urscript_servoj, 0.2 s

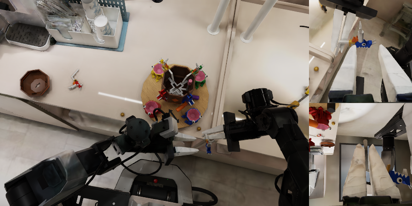R joints 16 119 -95 62 41 90, 302 -119 177, -16 68 -71, -97 -24 -1, 4. L joints -46 107 -52 -41 -34 -10, 257 -68 253, 14 -96 -26, -91 -23 35, 32. Camera 164 24 935, 27 5 -96, 17 -99 0
servoj([0.2714, 2.0740, -1.6501, 1.0828, 0.7223, 1.5770]) # right
rq_move(244) # right
servoj([-0.8021, 1.8599, -0.9023, -0.7076, -0.5879, -0.1833]) # left
rq_move(171) # left

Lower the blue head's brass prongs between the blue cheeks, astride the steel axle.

servoj([0.2932, 2.0566, -1.6188, 1.0768, 0.7440, 1.5838]) # right
rq_move(255) # right
servoj([-0.8060, 1.8630, -0.9083, -0.7088, -0.5908, -0.1852]) # left
rq_move(172) # left
